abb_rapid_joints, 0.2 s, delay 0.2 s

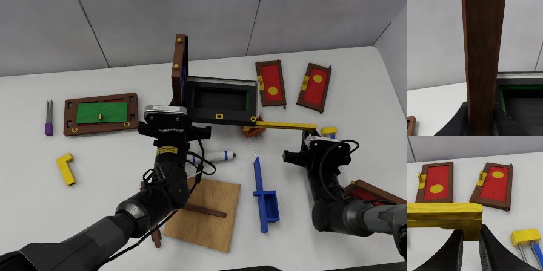R joints 17 115 -29 27 -58 -5, 404 -275 82, 91 -12 -39, -14 -99 -2, 14. L joints -44 117 -67 -57 -42 40, 465 29 171, 94 -14 -31, -16 -99 -4, 16. Camera 156 6 760, 37 -4 -93, -9 -100 1
T_ROB_R: MoveAbsJ [17.0,114.8,-28.6,26.6,-57.9,-5.3], vmax, fine, tool0;
T_ROB_R: g_MoveTo 14.1;
T_ROB_L: MoveAbsJ [-43.9,117.0,-66.9,-57.0,-42.0,39.8], vmax, fine, tool0;
T_ROB_L: g_MoveTo 15.8;

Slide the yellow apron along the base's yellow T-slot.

T_ROB_R: MoveAbsJ [17.4,115.5,-29.6,26.1,-58.1,-5.3], vmax, fine, tool0;
T_ROB_R: g_MoveTo 0.0;
T_ROB_L: MoveAbsJ [-43.9,116.8,-66.7,-56.8,-41.8,39.7], vmax, fine, tool0;
T_ROB_L: g_MoveTo 0.0;
